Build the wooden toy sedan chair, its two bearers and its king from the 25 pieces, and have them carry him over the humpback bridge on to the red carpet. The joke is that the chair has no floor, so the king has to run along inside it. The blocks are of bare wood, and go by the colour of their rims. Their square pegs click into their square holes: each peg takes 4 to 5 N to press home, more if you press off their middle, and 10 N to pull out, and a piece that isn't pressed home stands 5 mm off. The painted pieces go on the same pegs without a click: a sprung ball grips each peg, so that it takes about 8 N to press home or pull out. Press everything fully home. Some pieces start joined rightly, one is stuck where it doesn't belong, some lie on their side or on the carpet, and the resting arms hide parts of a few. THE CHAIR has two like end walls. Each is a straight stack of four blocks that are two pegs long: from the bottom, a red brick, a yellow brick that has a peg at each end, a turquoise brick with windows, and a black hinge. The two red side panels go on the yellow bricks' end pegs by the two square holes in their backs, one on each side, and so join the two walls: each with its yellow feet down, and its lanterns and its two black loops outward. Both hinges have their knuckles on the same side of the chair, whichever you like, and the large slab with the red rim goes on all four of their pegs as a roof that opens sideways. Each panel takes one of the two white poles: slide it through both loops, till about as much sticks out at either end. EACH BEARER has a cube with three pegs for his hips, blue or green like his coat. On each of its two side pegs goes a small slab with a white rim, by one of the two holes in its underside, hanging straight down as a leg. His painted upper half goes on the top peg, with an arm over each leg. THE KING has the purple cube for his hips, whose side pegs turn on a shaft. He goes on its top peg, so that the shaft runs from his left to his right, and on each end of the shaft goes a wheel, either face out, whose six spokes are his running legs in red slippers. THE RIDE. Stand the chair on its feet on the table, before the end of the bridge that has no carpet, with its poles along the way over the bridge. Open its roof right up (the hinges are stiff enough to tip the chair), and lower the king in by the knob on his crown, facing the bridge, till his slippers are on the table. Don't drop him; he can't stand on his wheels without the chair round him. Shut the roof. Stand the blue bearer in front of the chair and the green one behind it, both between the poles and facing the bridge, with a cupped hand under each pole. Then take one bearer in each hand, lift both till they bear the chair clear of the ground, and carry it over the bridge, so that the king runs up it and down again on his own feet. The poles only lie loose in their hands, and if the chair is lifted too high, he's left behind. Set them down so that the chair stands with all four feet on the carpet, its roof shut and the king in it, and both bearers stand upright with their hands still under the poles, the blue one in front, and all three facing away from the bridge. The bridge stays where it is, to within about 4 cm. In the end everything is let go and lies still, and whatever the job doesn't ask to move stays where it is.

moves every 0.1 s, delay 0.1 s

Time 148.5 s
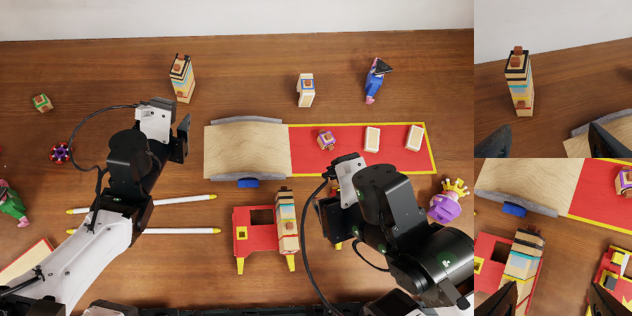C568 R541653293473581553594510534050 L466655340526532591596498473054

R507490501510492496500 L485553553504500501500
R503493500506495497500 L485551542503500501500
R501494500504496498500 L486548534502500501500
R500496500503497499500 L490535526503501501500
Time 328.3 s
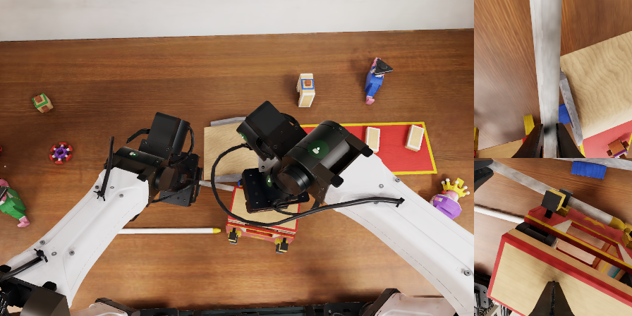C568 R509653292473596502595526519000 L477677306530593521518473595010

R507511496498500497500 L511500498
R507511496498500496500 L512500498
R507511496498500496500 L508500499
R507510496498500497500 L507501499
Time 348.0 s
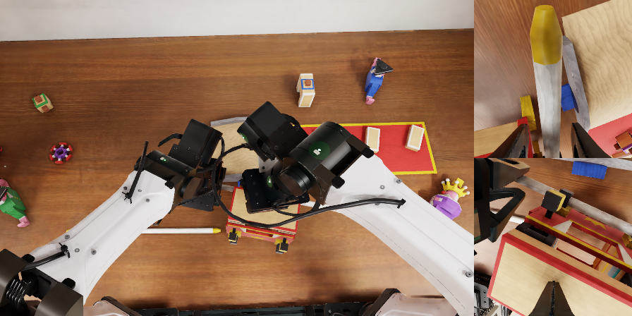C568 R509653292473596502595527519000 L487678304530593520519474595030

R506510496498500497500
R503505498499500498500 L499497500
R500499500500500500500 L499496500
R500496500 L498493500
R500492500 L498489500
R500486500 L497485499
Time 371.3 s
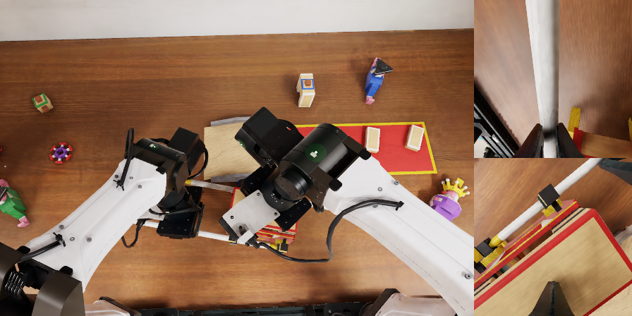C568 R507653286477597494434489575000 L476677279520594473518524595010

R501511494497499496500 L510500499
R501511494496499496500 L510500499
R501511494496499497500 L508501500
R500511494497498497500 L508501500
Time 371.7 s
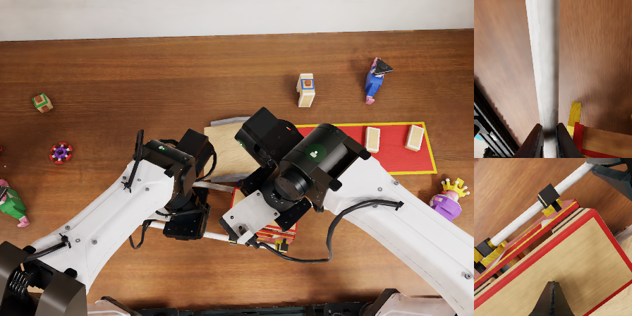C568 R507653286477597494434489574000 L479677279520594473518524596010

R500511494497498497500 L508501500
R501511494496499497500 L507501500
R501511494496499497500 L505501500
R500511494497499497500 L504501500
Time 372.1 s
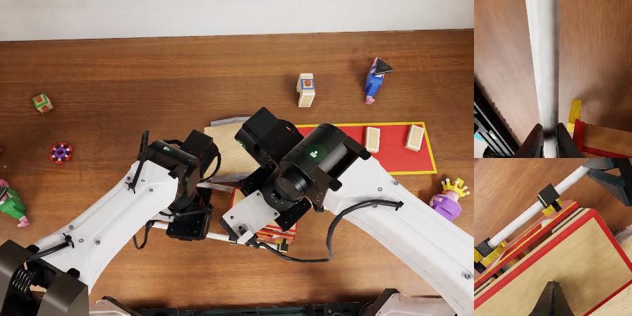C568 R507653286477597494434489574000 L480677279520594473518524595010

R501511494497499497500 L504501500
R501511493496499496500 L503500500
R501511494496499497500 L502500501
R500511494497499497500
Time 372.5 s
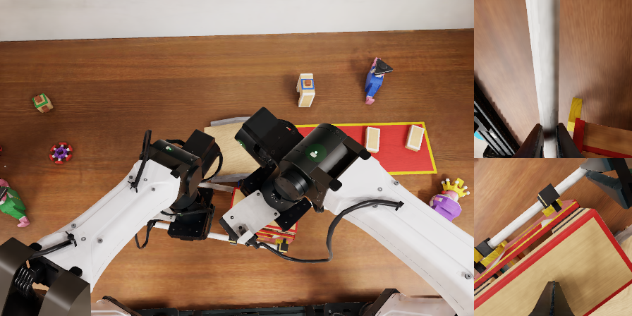C568 R507653286477597494434489574000 L481677279520594472518524595010

R500511494497499497500
R501511494496499497500
R501511494496499497500
R501511493496499497500
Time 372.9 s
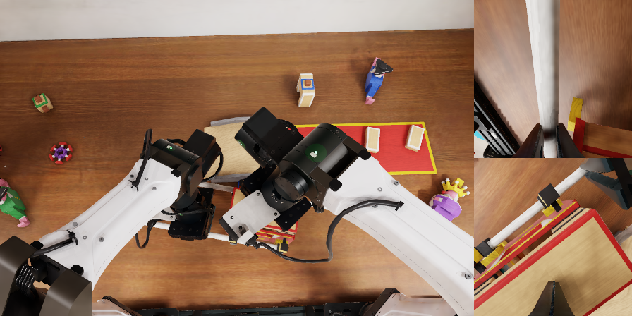C568 R507653286477597494434489574000 L481677279519594472518525595010

R500511493496499497500
R501511494496499497500
R501511494496499497500
R501511494497499497500 L499500501500500499522
R500511494496499497500 L497500501500500499522
R501511493496499497500 L497500501501500499517
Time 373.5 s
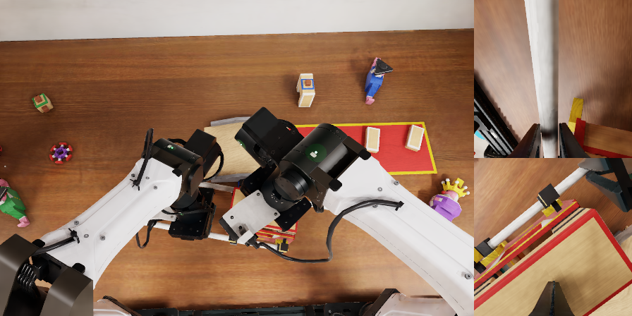C568 R507653286477597494434489574000 L481677278519594471518526595022

R501511494496499497500 L497498502
R501511494496499497500 L496498502
R501511493496499497500 L496498502
R500511493496498497500 L496498502
R500511494496499497500 L496498502
R501511494497499497500 L496498502
R501511494497499497500 L497498502
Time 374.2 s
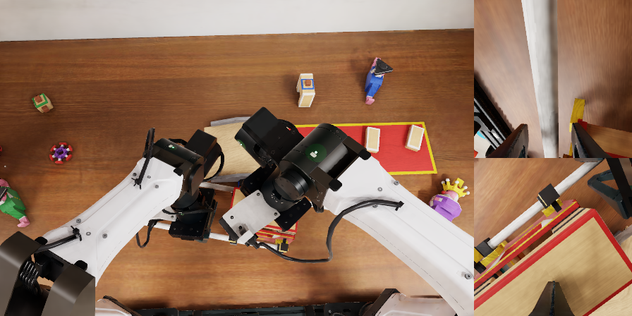C568 R507653286477597494434489574000 L481677278519594470520526595031

R501511493496499496500 L498498502
R501511493496499496500 L498498502
R500511494496499497500 L498498502
R500511494497499497500 L498498502
R501511493496499497500 L498498502
R501511494496499497500 L493498503
R501511494496499497500 L487498504
R500511494496499497500 L479499505
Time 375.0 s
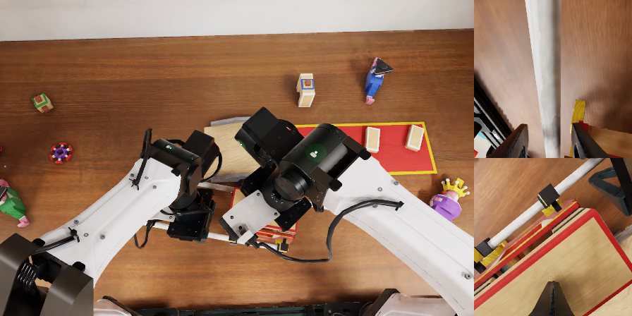C568 R507653287477597494434489574000 L480677278520594471519526595031

R500511494496499497500 L474501504500500500500
R501511493496499497500 L468501504
R500511493496499497500 L464501503500501502500
R501511494496499497500 L464501503
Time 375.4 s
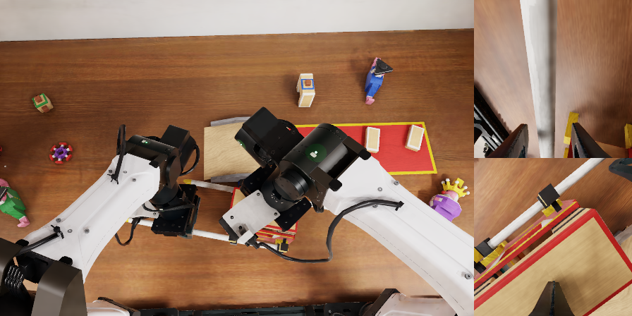C568 R507653287477597494434489574000 L472678280522593471516526595031

R501511494496499497500 L467500502501503502500
R501511493496499497500 L477500501501503502500
R500511493496499497500 L480500500501503502500
R501511493496499497500 L481500500500503502500
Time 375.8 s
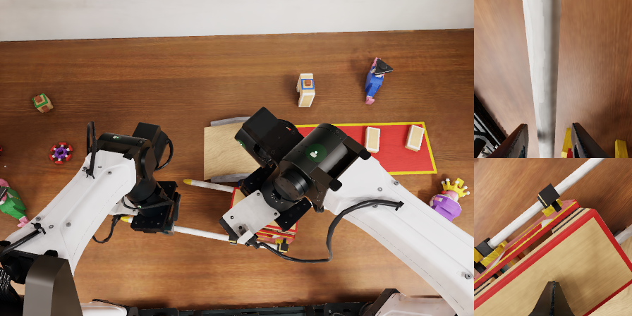C568 R507653287477597494434489574000 L463678282523593472516525596031

R501511494496499497500 L482500499
R501511494496499497500 L484500499
R501511494496499497500 L486500499
R500511493496499497500 L486500499
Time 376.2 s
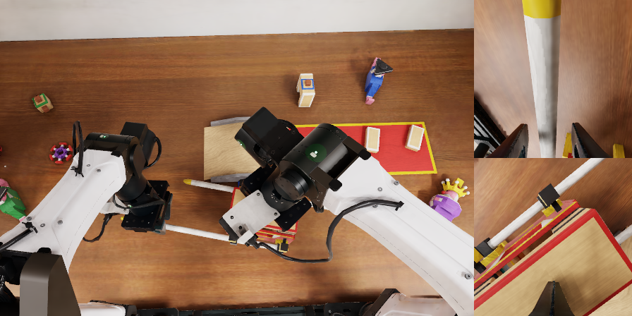C568 R507653287477597494434489574000 L459678282523593473516524596031

R500511493496499497500 L489500499
R501511494496499497500 L489500499
R501511494496499497500 L489501499
R500511493496499497500 L489501500
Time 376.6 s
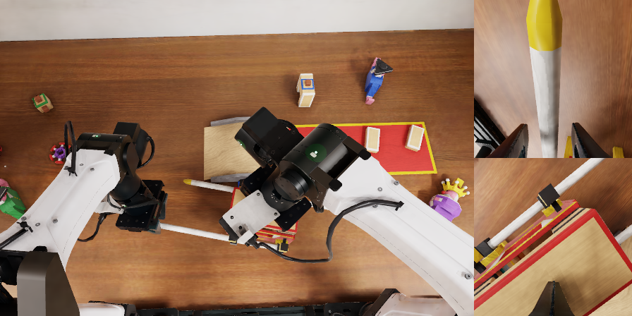C568 R507653287477597494434489574000 L457678283523593473517524596031

R500511493496499497500 L490500499
R501511494496499497500 L492500499
R501511494496499497500 L494500499
R501511494496499497500 L495500499
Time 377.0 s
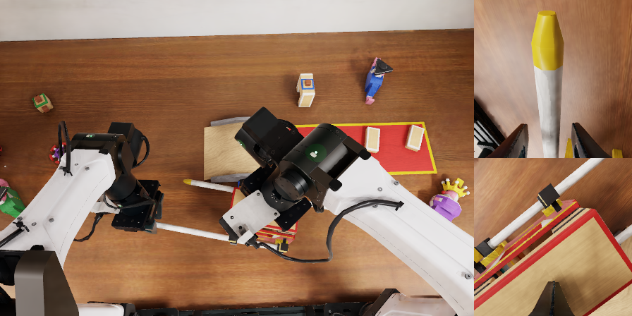C568 R507653287477597494434489574000 L455678283523594473517523596031

R500511493496499497500 L496500499
R501511493496499497500 L496500499
R501511494496499497500 L496500499
R500511494496499497500 L496500499
R500511493496498497500 L496500499
R501511493496499497500 L496501500
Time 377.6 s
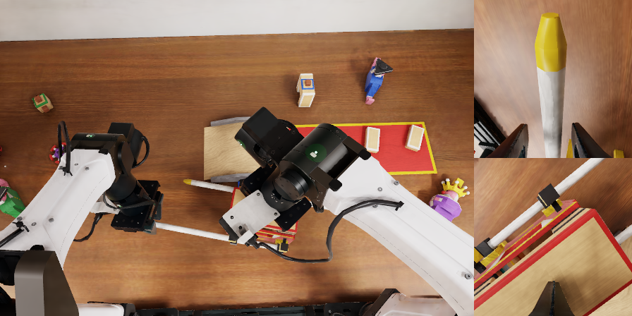C568 R507653287477597494434489574000 L455678282522594472518524595031

R500511494496499497500 L497501501
R501511494496499497500 L498500502
R501511493496499497500 L499500502
R500511493496498497500
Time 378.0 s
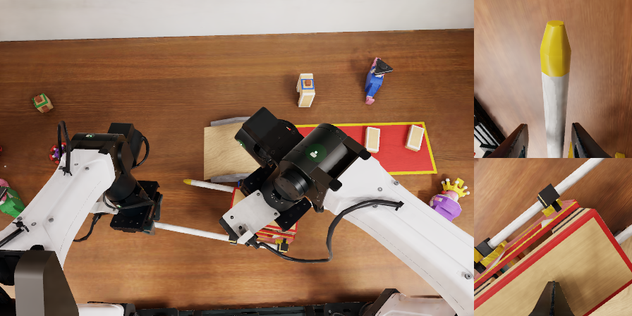C568 R507653287477597494434489574000 L454678282521594472518525595031

R500511493496499497500 L499500502
R501511494496499497500 L499500502
R501511494496499497500 L499500502
R500511493496499497500 L500500502
R500511494496499497500 L500500502
R501511493496499497500 L500500502
R501511493496499497500 L500500502500499500495
R501511493496499497500 L500500502500499500495
R501511493496499497500 L500500502500499500495
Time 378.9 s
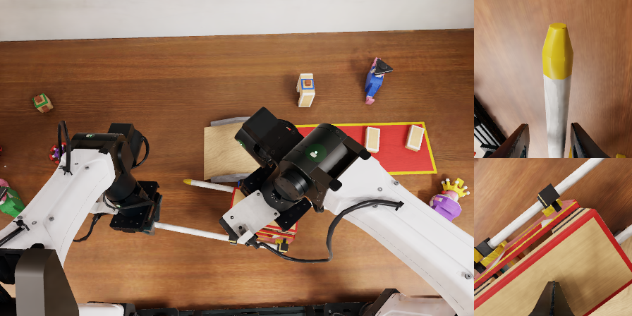C568 R507653287477597494434489574000 L454678282521594471517525595028

R501511493496499497500 L500500502500499500495
R500511494496499497500 L500500502500499500495
R500511494496499497500 L500499503501499500495
R501511493496499497500 L500499503501500500495
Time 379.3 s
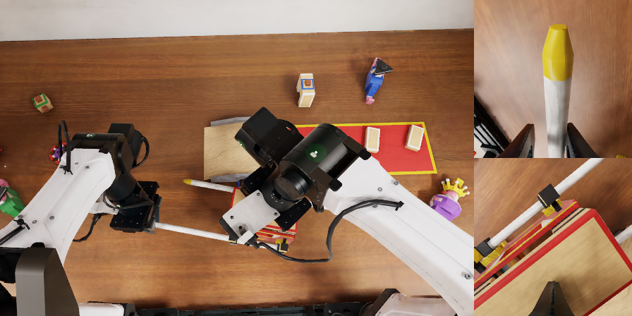C568 R507653287477597494434489574000 L454679282521593471517526595021

R501511494496499497500 L500499502501500500495
R501511494496499497500 L500499502501500500495
R500511494496499497500 L500499502501499500495
R501511494496499496500 L500499502501499500495
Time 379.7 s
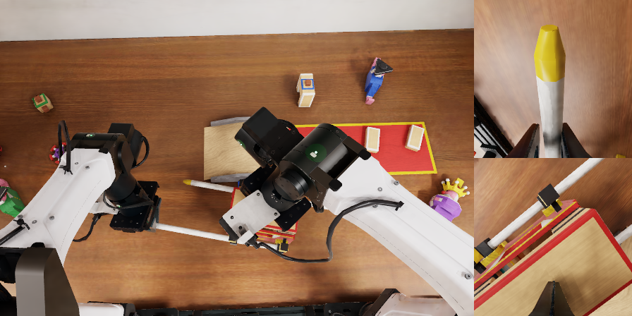C568 R507653286477597494434489574000 L454678282521593471517526595015

R501511494497499496500 L500499502501500500495
R501511494497499496500 L500499502501500500495
R501511494497499496500 L500499502501500500495
R501511494496499496500 L500499502501499500495
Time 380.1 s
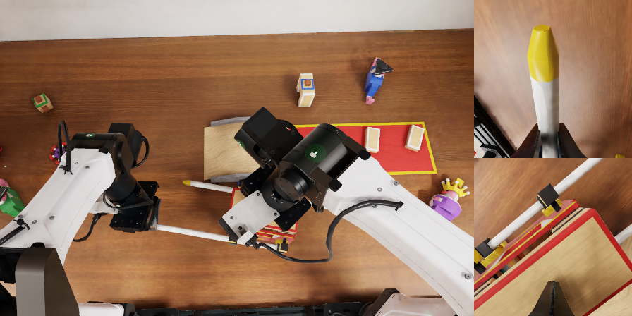C568 R507653286477597494434489574000 L454678282521593471517526595011

R501511494496499496500 L500499502500499500509
R501511494497499497500 L500499502
R501511494497499497500 L500499502
R501511494496499496500 L500499502
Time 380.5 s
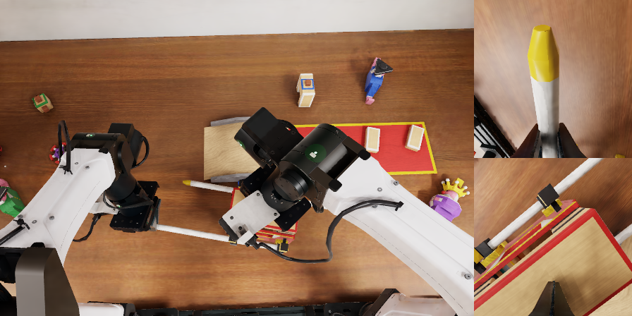C568 R507653286477597494434489574000 L454678282521593471517526595011

R501511494496499496500 L500499502
R501511494497499497500 L500499502
R501511494497499497500
R501511494496499496500
R501511494496499496500
R501511494497499497500
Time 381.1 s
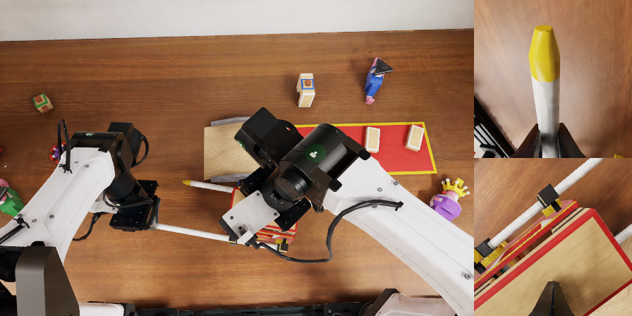C568 R507653286477597494434489574000 L454678282520594471517526595011

R501511494497499497500
R501511494496499496500
R501511494496499496500
R501511494497499497500
R501511494497499497500 L506500499
R501511494496499496500 L511500498
R501511494496499496500 L519500497
R501511494497499497500 L527499495
R501511494497499497500 L532499494
R501511494496499496500 L535499494
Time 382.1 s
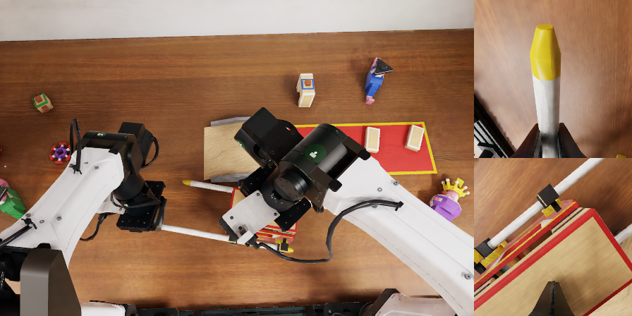C568 R507653286477597494434489574000 L458678282518594470516527595011

R501511494496499496500 L537499493501499496500
R501511494496499497500 L537498492501498496500
R501511494496499497500 L537498491501498496500
R501511494496499497500 L537497491500498495500
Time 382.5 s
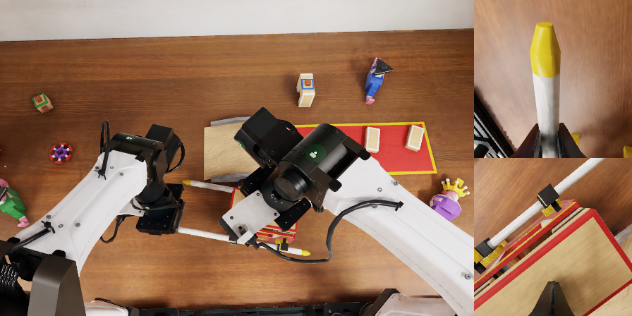C568 R507653286477597494434489574000 L467678280516594470517527595011

R501511494496499497500 L527497493500498495500
R501511494496499497500 L524497494500498496500
R501511493496499497500 L522497495501499496500
R501511494496499497500 L522497495501499496500
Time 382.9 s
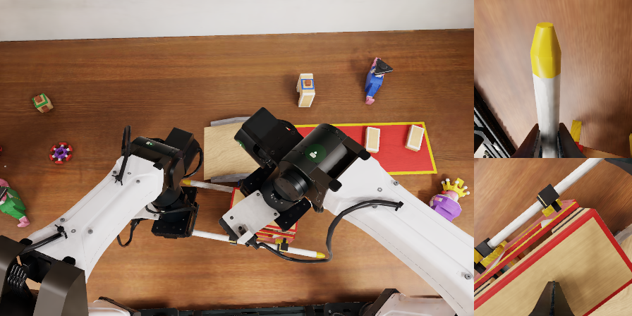C568 R507653286477597494434489574000 L473678279517594471516527595011

R501511494496499497500 L520497496501499496500
R501511494496499497500 L519497496501499496500
R501511494496499497500 L519497496501500496500
R501511494496499497500 L516497497500500496500
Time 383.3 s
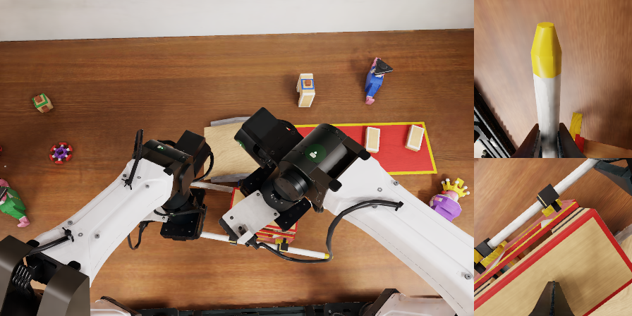C568 R507653286477597494434489574000 L477679278518594471516526595011

R501511494496499497500 L515497497500500496500
R501511494496499497500 L516497497500500496500
R501511494496499497500 L517497497500500496500
R501511494496499497500 L517497497500500496500
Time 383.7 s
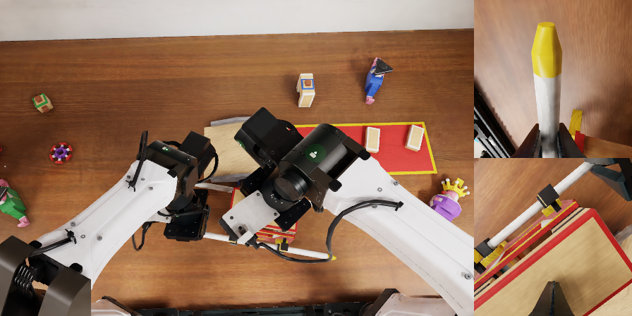C568 R507653286477597494434489574000 L478678278517594472515526595011

R501511494496499497500 L516497497499500495500
R501511494496499497500 L515497496499500495500
R501511494496499497500 L515497497499500495500
R501511494496499497500 L515497497499500494500
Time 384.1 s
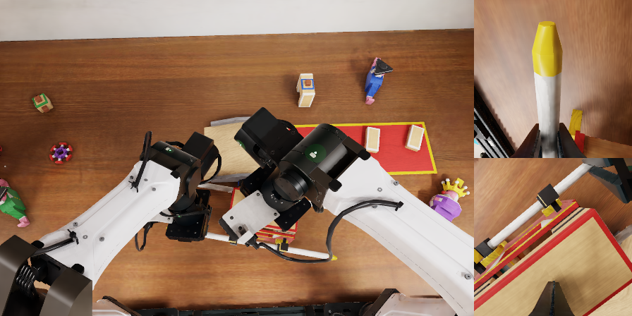C568 R507653286477597494434489574000 L479678278516595472515526595011

R501511494496499497500 L514497497499500494500
R501511494496499497500 L514497497499500494500
R501511494496499497500 L514497497499500494500
R501511494496499497500 L514497497499500494500
R501511494496499497500 L514497497499500494500
R501511494496499497500 L514497497499500494500
R501511494496499497500 L513497496499500495500
R501511494496499497500 L510497497499500496500
R501511494496499497500 L508497498499500496500
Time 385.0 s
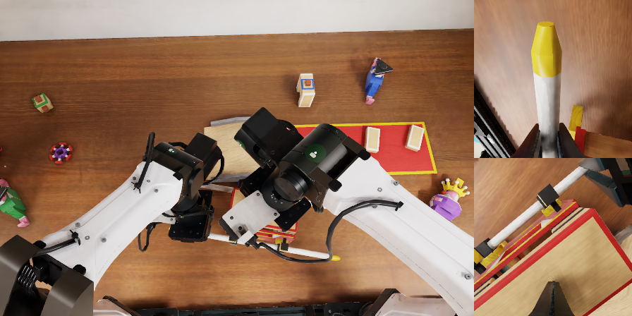C568 R507653286477597494434489574000 L480678278517594472515526595011

R501511494496499497500 L507497498499500496500
R501511494496499497500 L507497498499500496500
R501511494496499497500 L507497498499500496500
R501511494496499497500 L507497498499500496500
R501511494496499497500 L507497498499500496500
R501511494496499497500 L506497498499500496500
R501511494496499497500 L506498498499500497500
R501511494496499497500 L506498498500500497500
R501511494496499497500 L506498498500500497500
R501511494496499497500 L505498498499500497500
R501511494496499497500 L503498499
